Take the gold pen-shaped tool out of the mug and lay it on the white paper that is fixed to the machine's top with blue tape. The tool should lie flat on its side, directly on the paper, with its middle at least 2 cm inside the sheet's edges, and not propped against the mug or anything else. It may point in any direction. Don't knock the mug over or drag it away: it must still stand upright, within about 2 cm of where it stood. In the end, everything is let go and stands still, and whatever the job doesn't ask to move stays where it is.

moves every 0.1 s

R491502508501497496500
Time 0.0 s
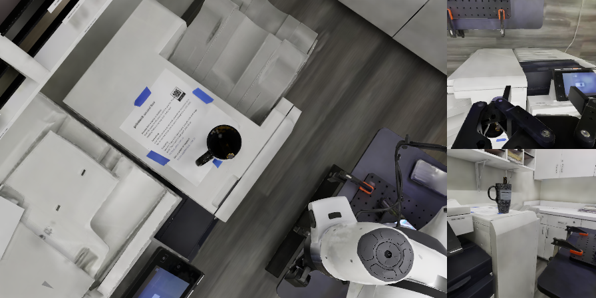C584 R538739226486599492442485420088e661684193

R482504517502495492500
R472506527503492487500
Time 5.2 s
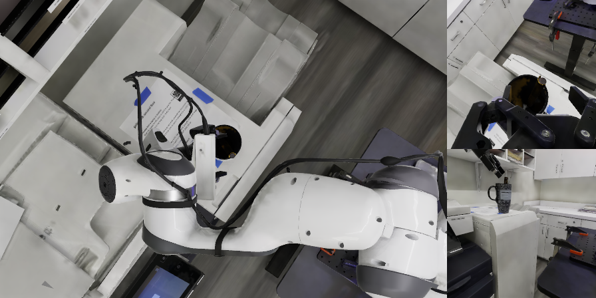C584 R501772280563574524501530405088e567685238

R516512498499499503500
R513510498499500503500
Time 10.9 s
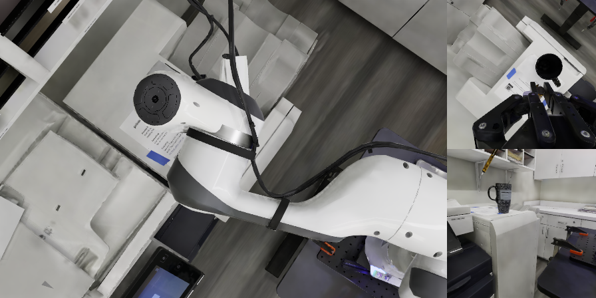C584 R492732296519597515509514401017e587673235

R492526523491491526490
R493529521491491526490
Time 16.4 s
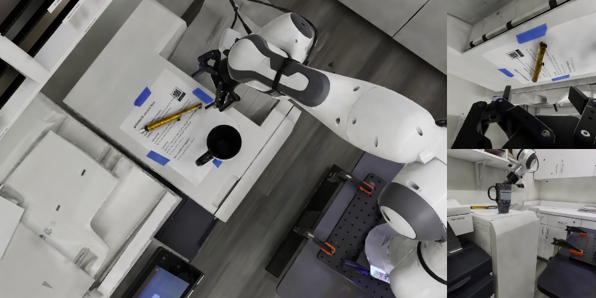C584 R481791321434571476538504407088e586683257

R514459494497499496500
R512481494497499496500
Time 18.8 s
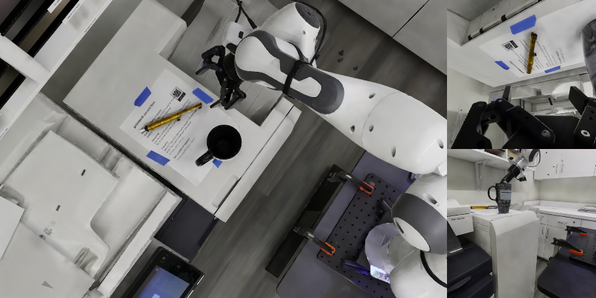C584 R485784320437573473539500408088e589679254

hold
hold
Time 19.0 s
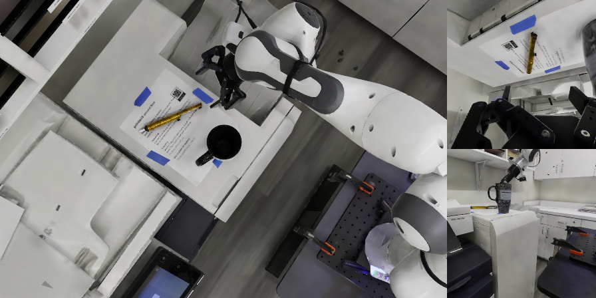C584 R485784320437573473539500408088e589679254

hold
hold
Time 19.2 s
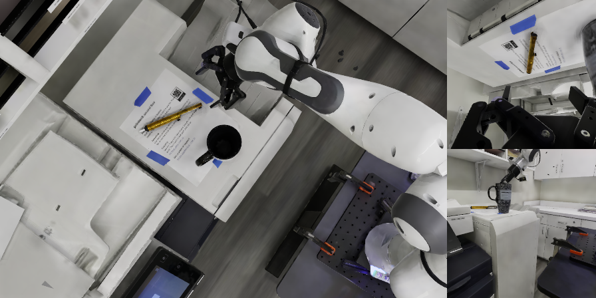C584 R485784320437573473539500408088e589679254

hold
hold
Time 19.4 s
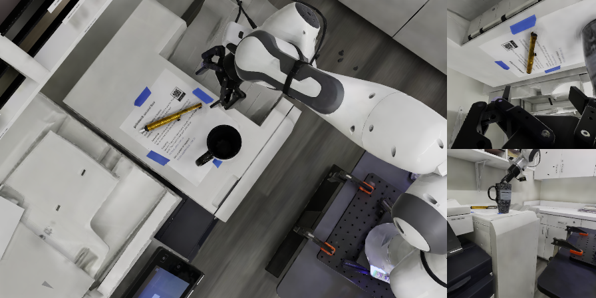C584 R485784320437573473539500408088e589679254

done
